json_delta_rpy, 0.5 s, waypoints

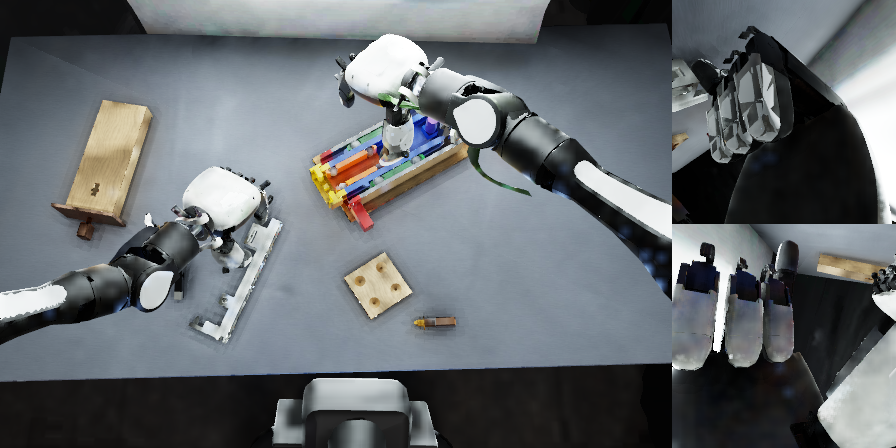R 530 -24 131, -30 52 -80, -87 -50 0, 85, tips 35 128 70, 36 17 81, 25 72 4, 39 72 -9, 55 69 -26. L 397 160 13, -25 -60 -76, 92 -39 0, 46, tips 28 -105 71, 31 -36 73, 17 -69 6, 32 -69 -7, 46 -70 -20. Camera 155 8 867, 29 2 -96, 0 -100 -2

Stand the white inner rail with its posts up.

{"right": {"position": {"x": 0.4, "y": 0.0, "z": 0.2}, "rotation": {"roll": 0.1, "pitch": 0.0, "yaw": 0.0}, "grip": 0.91, "thumb": {"thumb_x": 0.1, "thumb_y": -0.5, "thumb_z": 0.1}, "index": {"index_x": 0.3, "index_y": 1.3, "index_z": -0.1}}, "left": {"position": {"x": 0.5, "y": 0.3, "z": -0.9}, "rotation": {"roll": 0.2, "pitch": 0.0, "yaw": 0.2}, "grip": 0.00, "thumb": {"thumb_x": 1.2, "thumb_y": 5.6, "thumb_z": -1.2}, "index": {"index_x": 0.1, "index_y": -5.1, "index_z": -1.7}}}
